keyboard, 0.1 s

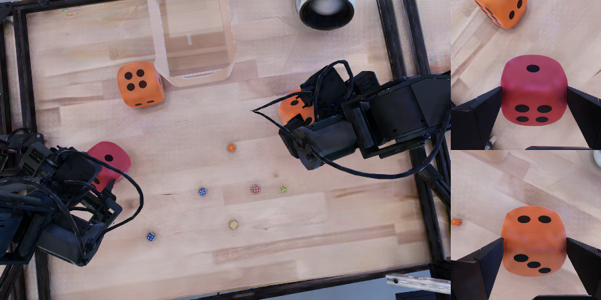R 163 586 127, -21 92 32, 82 -1 57, 69. L -256 589 9, 15 91 40, 76 15 -64, 68. Camera 703, -1 100 9, 100 1 0

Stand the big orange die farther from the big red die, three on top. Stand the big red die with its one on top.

R> a7 f3 s2 k5 l4 x41 L> a3 f2 w2 i5 q2 l4 x41
